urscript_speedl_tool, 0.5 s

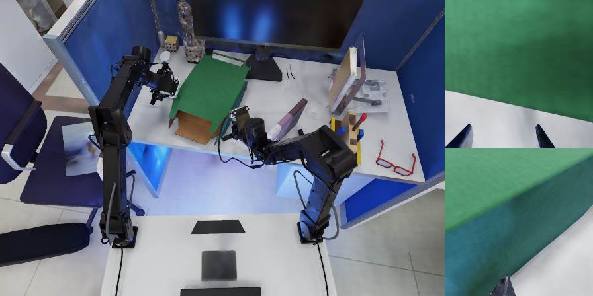R 53 788 571, -41 41 82, 90 1 44, 0. L -200 768 722, 49 80 34, -34 53 -77, 46. Camera 858, 1 86 50, 100 -1 0

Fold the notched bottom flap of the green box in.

speedl(in_tool([0.161, -0.012, -0.025, 0.30, -0.53, -0.24]), a=5) # right
rq_move(255) # right
speedl(in_tool([-0.001, -0.001, -0.001, 0.00, -0.01, 0.00]), a=5) # left
rq_move(122) # left
